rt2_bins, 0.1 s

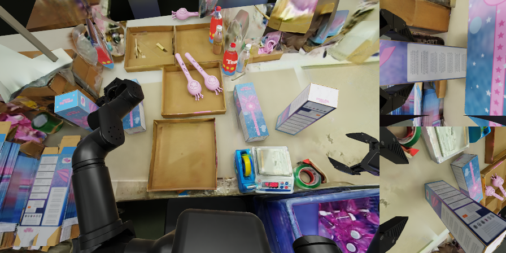R 374 -531 164, 62 33 -71, 76 -50 42, 108. L 505 574 162, -28 83 -48, -95 -31 2, 85. Camera 162 18 909, 36 9 -93, 4 -100 -8

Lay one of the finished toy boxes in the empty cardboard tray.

0 128 130 129 120 127 134 0 128 127 140 123 127 128 102
